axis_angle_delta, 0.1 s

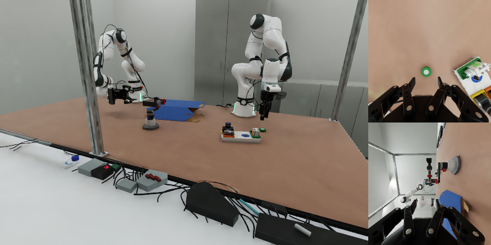R 435 -182 178, -8 100 2, 0 2 -100, 60. L 308 703 88, 2 -1 -100, 97 -24 2, 70. Camera 1665 804 487, -85 -41 -32, -43 90 0

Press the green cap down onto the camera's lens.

right position: 0.0 0.0 0.0; gripper: 6.0
left position: -0.3 0.1 -1.3; rotation: 0.46 0.59 -0.66 1.4; gripper: 7.0
